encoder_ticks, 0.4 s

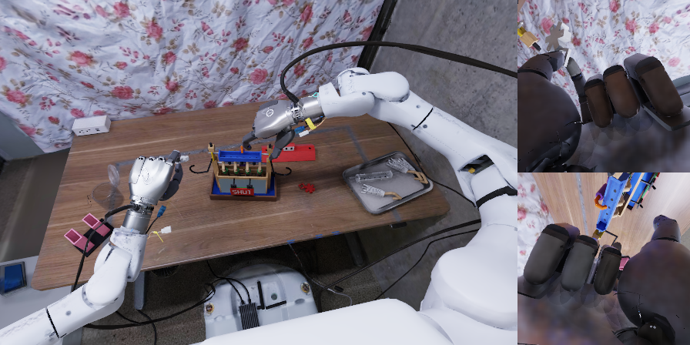R joints 9 -64 -59 -108 -13 40 35, 496 -55 312, 13 14 -98, -56 -81 -19, 56, tips -51 -123 239, -52 -190 244, -20 -140 138, -1 -142 133, 16 -150 128. L joints 71 88 24 -141 39 41 38, 502 175 305, 81 -12 -58, 59 3 81, 1, tips -77 155 208, -77 169 213, -43 153 124, -25 150 119, -9 162 112. Camera 41 38 878, 56 -10 -83, -18 -98 0
2152,1320,1379,818,1898,2503,2449,56,-51,-123,239,-52,-190,244,-20,-140,138,-1,-142,133,16,-150,128,2858,3046,2320,445,2496,2517,2478,1,-77,155,208,-77,169,213,-43,153,124,-25,150,119,-9,162,112

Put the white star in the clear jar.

2050,1220,1438,763,1904,2446,2393,59,-51,-123,239,-52,-190,244,-20,-140,138,-1,-141,133,16,-150,128,3209,2921,1818,559,2457,2274,2322,0,-77,155,208,-77,169,213,-43,153,124,-25,150,119,-9,162,112
